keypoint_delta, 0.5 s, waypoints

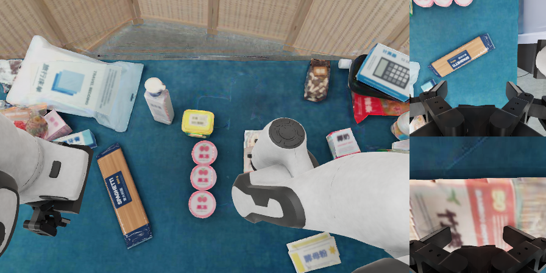R 165 875 223, 0 100 2, -1 2 -100, 85. L -238 558 100, 1 100 -2, -9 -2 -100, 85. Camera 873, 1 93 36, 100 -1 0

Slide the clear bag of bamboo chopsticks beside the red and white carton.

R605515496487503498512498490
